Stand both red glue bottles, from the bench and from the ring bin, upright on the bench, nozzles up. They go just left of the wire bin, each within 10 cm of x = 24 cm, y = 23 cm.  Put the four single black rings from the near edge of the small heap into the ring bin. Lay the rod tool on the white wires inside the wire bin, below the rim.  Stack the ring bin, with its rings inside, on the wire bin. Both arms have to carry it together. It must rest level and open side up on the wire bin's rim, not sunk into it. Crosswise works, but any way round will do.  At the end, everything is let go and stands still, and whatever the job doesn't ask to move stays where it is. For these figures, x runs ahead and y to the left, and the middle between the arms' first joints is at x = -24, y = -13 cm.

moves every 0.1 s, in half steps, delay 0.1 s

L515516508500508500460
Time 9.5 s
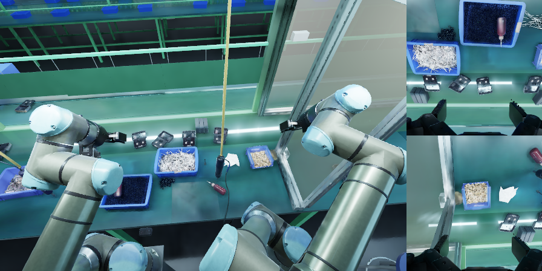C549 R587648380494588546400495495087 L405643365497586550400500495087

L530530516500516500460
L561558529498530502460
L578574538498538502466
L595590546498548504481
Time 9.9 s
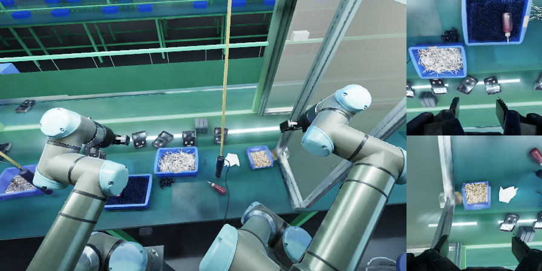C549 R587648380494588546400495495087 L412649369503586550400499507050

L597592548498550502491
L604592553496550503500
L604590553496550502500
L608588555498550502500
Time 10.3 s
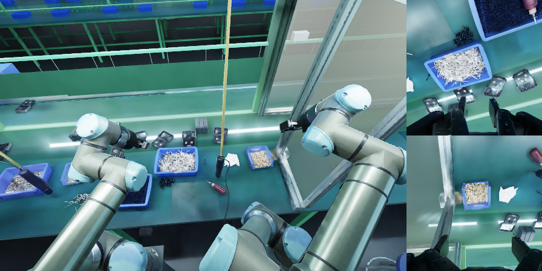C549 R587648380494588546400495495087 L430666378517587546407498537036

L606586555498550502500
L606586555498550504500
L606586555498550504500
L606586555498550502500
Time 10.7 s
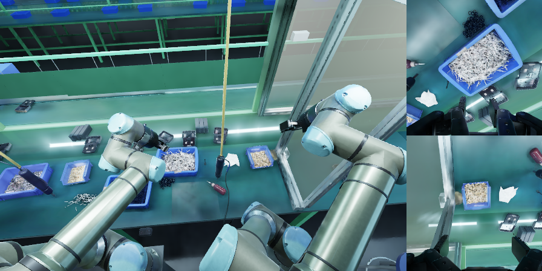C549 R587648380494588546400495495087 L450682388528589537424498565036

L606586555498550502500
L604588553498552502500
L604588553498552502500
L601592548496552502500
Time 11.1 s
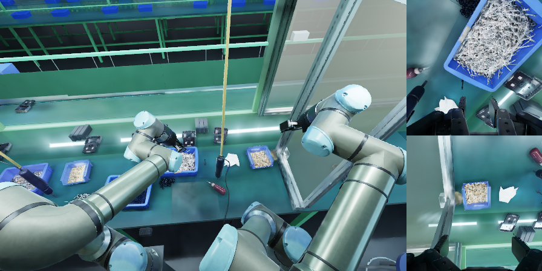C549 R587648380494588546400495495087 L469698398538589525449498586036

L597598546496552503500
L579604532498552504500
L564608518498552502500
L540586505498540500500
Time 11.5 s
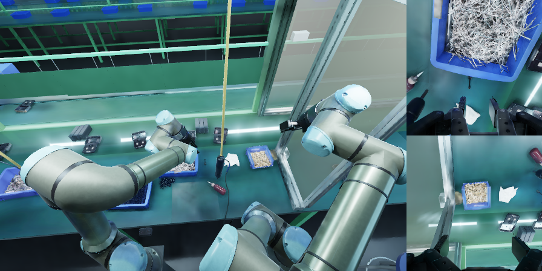C549 R587648380494588546400495495087 L485716406542591509480499598036

L528564501498530500500
L512530501500514502500
L506512501500506502500
hold
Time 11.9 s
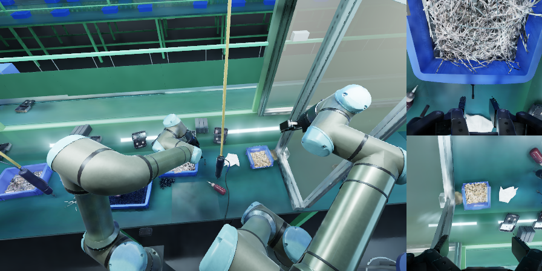C549 R587648380494588546400495495087 L490727406542591501497500600036

hold
hold
L511520495
L521540492
L529564491
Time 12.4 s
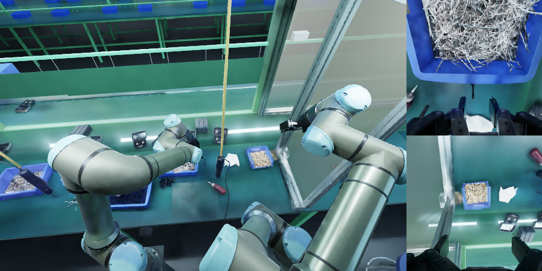C549 R587648380494588546400495495087 L491728406542591501497500600036

L531570494
L525558497
L518542498
L510526499
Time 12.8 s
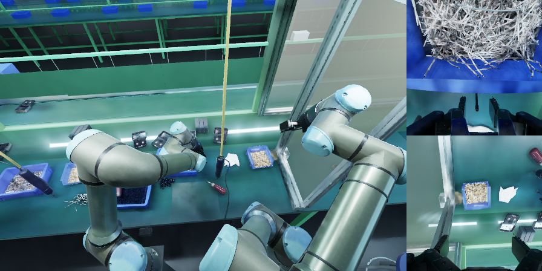C549 R587648380494588546400495495087 L496739405542591501497500600036

L508522499
L504514500500500500464
L502508500500500500464
L500504498500500500466
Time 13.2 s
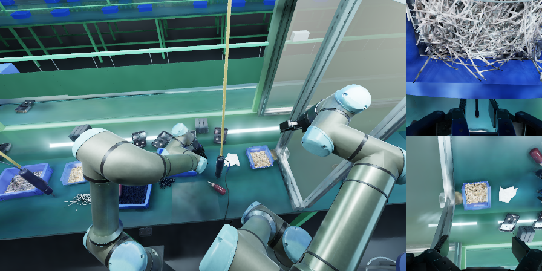C549 R587648380494588546400495495087 L497742405542591501497500600026

L500502498500500500481
L500502498500500500495
L500502498500500500495
L500502498500500500495
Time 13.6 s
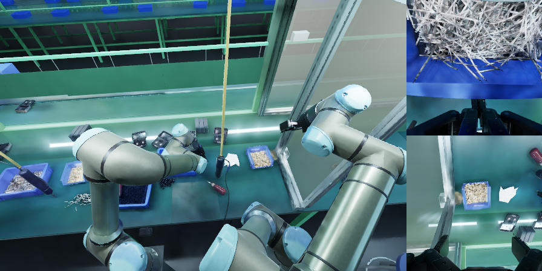C549 R587648380494588546400495495087 L497742405542591502497500600005

L500480500498498504495
L498460500493494507496
L494422501488486515496
L488404499486480518496
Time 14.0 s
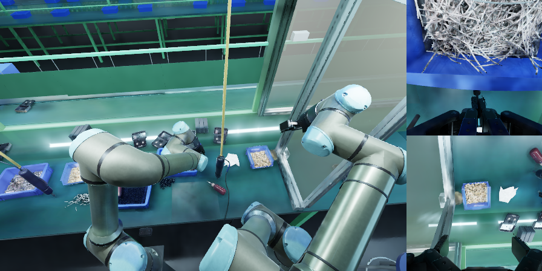C549 R587648380494588546400495495087 L497738405539592500494503600005

L470404498479472528496
L454422496474468533496
L430452496469460541496
L414472492469458543496
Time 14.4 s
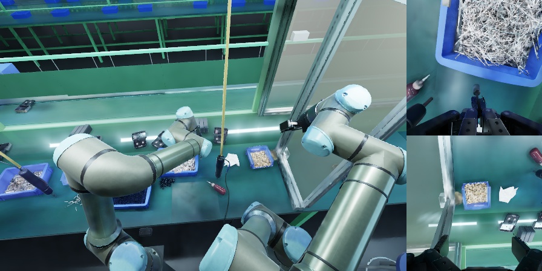C549 R587648380494588546400495495087 L491722404522597491475514596005

L400502492466454544496
L396518494464456544496
L400532494464454546496
L406534495464456546496
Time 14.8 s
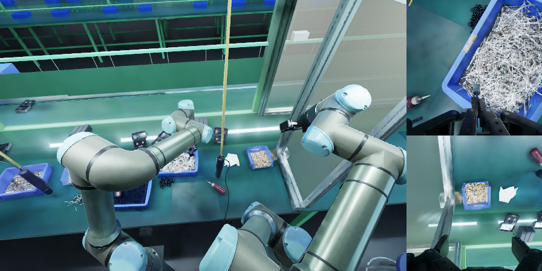C549 R587648380494588546400495495087 L473723402499596473444522580005

L414536494466454546496
L418536494464456544496
L432536494467458542496
L442534497469462539496
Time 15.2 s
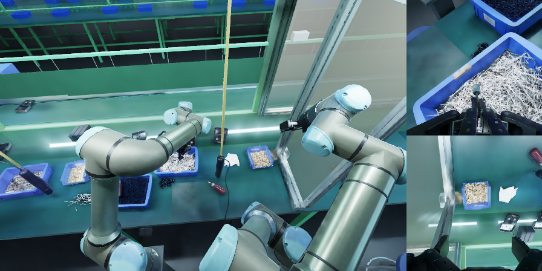C549 R587648380494588546400495495087 L458729401483584449419517555005

L466532498473464537496
L482532498474466535496
L498528500479472528496
L498522500483480520496
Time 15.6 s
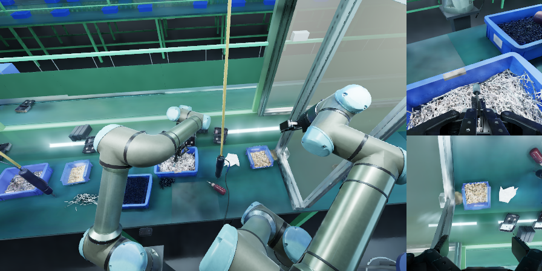C549 R587648380494588546400495495087 L452735400479569431406504533005

L500510500493490509496
L500504500498496504496
hold
hold
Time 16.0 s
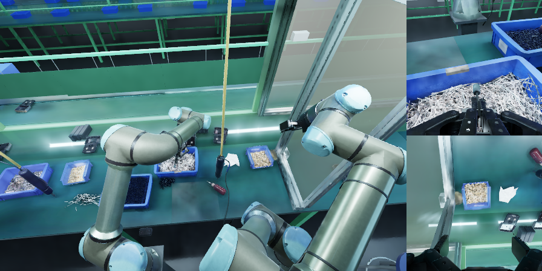C549 R587648380494588546400495495087 L452737400479564426404500527005

hold
L498500502500498498522
L498502502500498498522
L500500500500500500521
L500496500500502500509
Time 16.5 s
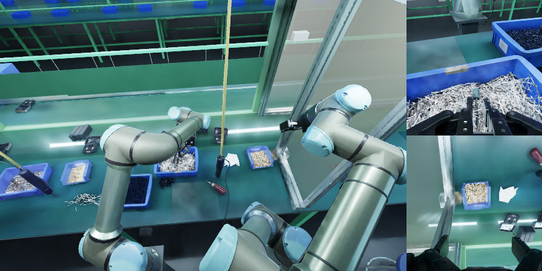C549 R587648380494588546400495495087 L452737400480564426404500526022

L502480504510498499500
L503464510521494496500
L498454500531490498493
L492456487535488496493
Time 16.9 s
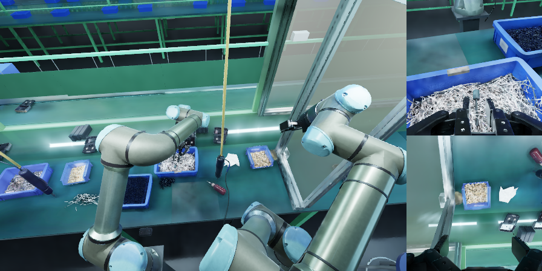C549 R587648380494588546400495495087 L452733401482570431403499525026

L475464455539488495494
L462472433541486495500
L445486403545486495500
L439496390547484496500
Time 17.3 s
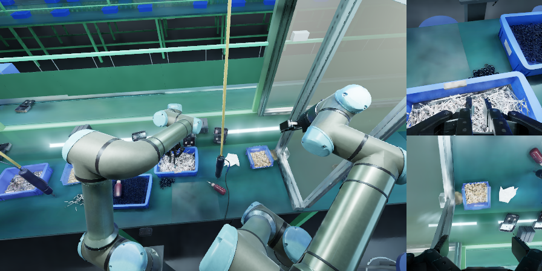C549 R587648380494588546400495495087 L447727392489586450401497516019

L435514389549486494500
L436528400549484494500
L444540429547486494500
L453542452543486495500
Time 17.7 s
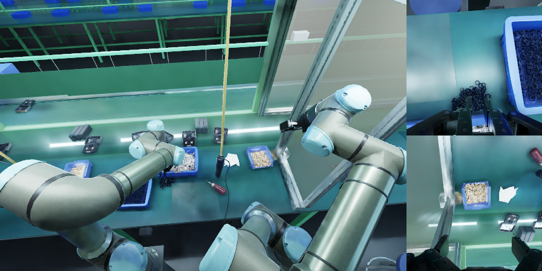C549 R587648380494588546400495495087 L436730373496598478400498505019

L470540480533490496500
L477536491527490497500
L490522501514494498500
L494508499506498501500
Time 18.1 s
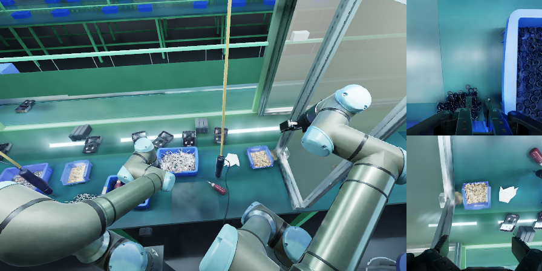C549 R587648380494588546400495495087 L430737369500600499400500498019

hold
hold
hold
hold
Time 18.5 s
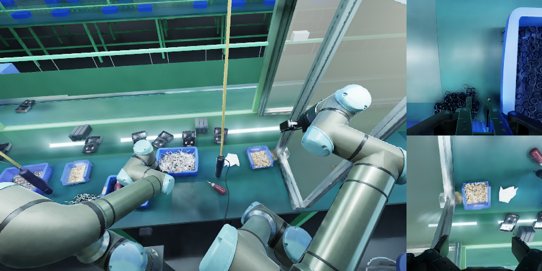C549 R587648380494588546400495495087 L430737369500600500400500498019

L498500500
L496500500
L494500499
L494500499
L492500499
L492500499
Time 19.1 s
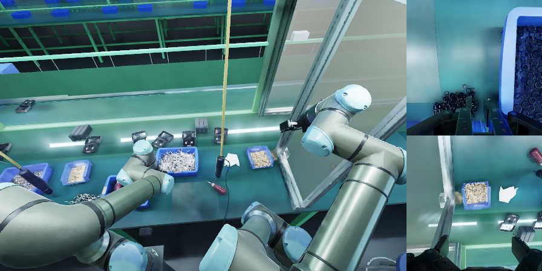C549 R587648380494588546400495495087 L429737369500600500400500498019

L492500499
L494502499
L496502500
L494502499
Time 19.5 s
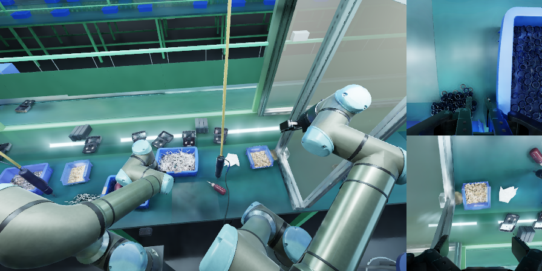C549 R587648380494588546400495495087 L428737369500600500400500498019

L494500499
L492500499
L492502499
L492500499
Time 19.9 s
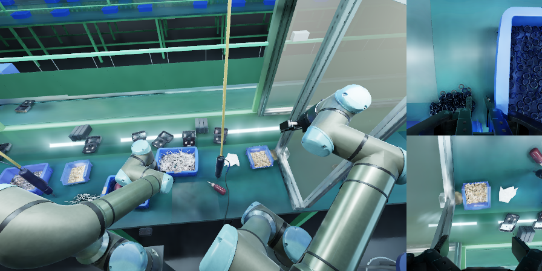C549 R587648380494588546400495495087 L427737369500600500400500498019

L494500499
L494500499
L492502499
L492502499
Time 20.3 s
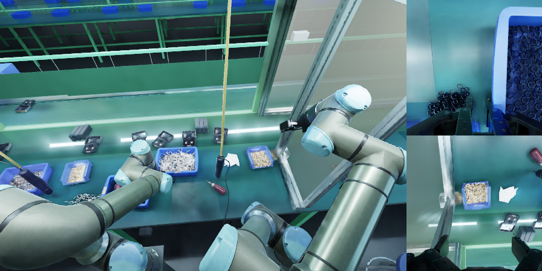C549 R587648380494588546400495495087 L426737369500600500400500498019

L492502499
L492502497
L492502497
L492502497
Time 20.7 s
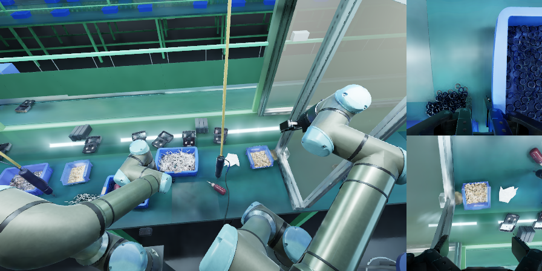C549 R587648380494588546400495495087 L425737369500600500400500498019

L490502499
L490502499
L490502499
L492502497
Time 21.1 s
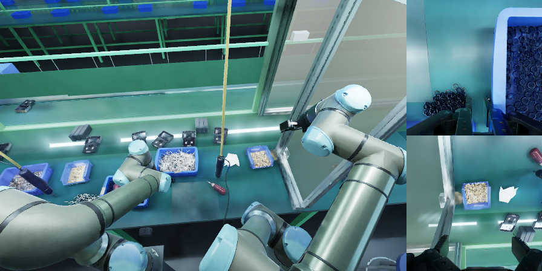C549 R587648380494588546400495495087 L424737369500600500400500498019

L492502497
L494502497
L494500499
L492500499
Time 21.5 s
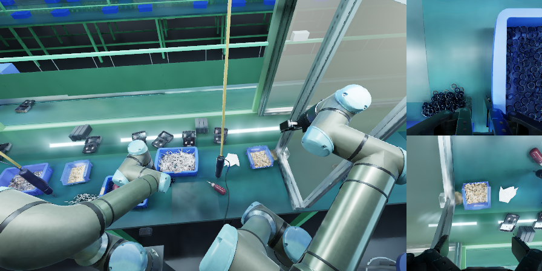C549 R587648380494588546400495495087 L424737369500600500400500498019

L490500499
L492502499
L492502499
L492502499
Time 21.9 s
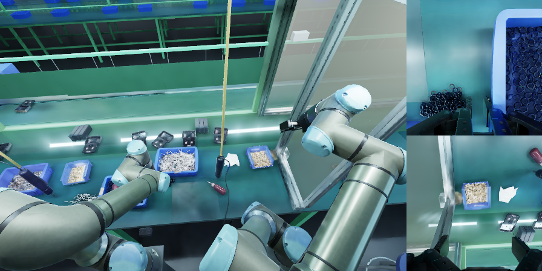C549 R587648380494588546400495495087 L423737369500600500400500498019

L492502497
L494502497
L496502498
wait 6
L511510491498492500500
L526520485498486500500
